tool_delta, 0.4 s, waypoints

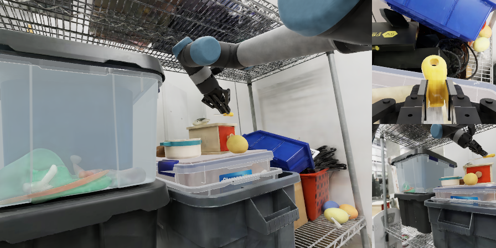R 164 -134 732, 53 71 47, 66 0 -75, 15. Camera 287, 1 -12 99, 100 8 0

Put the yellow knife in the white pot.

R386513399523480463485
